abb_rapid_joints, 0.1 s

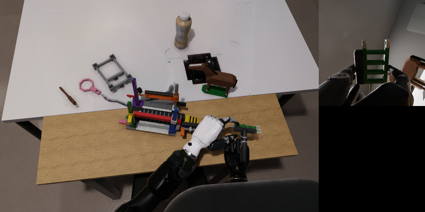R joints 9 5 6 -29 70 -5 -36, 380 -231 134, 79 -11 60, 55 -32 -78, 54, tips -1 81 174, -2 150 179, -14 100 120, -32 100 120, -50 102 118. L joints -25 -6 -42 9 37 -2 9, 373 -200 150, 3 -98 -21, 78 -11 62, 31, tips -1 98 165, -5 145 174, 7 102 116, 26 106 115, 44 111 111. Camera 117 64 872, 44 -3 -90, -8 -100 0
T_ROB_R: MoveAbsJ [9.5,5.3,5.8,-29.0,70.4,-5.2,-35.9], vmax, fine, tool0;
T_ROB_R: g_MoveTo 54.3;
T_ROB_R: Set_thumb [-0.6,81.1,173.8];
T_ROB_R: Set_index [-1.8,150.1,179.3];
T_ROB_R: Set_middle [-14.3,100.1,119.8];
T_ROB_R: Set_ring [-32.0,99.9,119.6];
T_ROB_R: Set_little [-50.3,102.4,118.4];
T_ROB_L: MoveAbsJ [-24.7,-6.2,-41.6,8.8,37.3,-2.3,9.3], vmax, fine, tool0;
T_ROB_L: g_MoveTo 31.1;
T_ROB_L: Set_thumb [-1.3,97.8,164.8];
T_ROB_L: Set_index [-4.8,145.3,174.4];
T_ROB_L: Set_middle [7.3,102.1,116.0];
T_ROB_L: Set_ring [26.2,106.3,114.8];
T_ROB_L: Set_little [44.2,110.9,111.4];

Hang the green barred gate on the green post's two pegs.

T_ROB_R: g_MoveTo 9.9;
T_ROB_R: Set_thumb [-0.6,80.9,173.8];
T_ROB_R: Set_index [-1.8,149.9,179.3];
T_ROB_R: Set_ring [-32.0,100.0,119.4];
T_ROB_L: MoveAbsJ [-25.2,-7.1,-42.1,9.9,37.8,-1.8,9.7], vmax, fine, tool0;
T_ROB_L: g_MoveTo 29.5;
T_ROB_L: Set_thumb [-1.3,98.6,164.5];
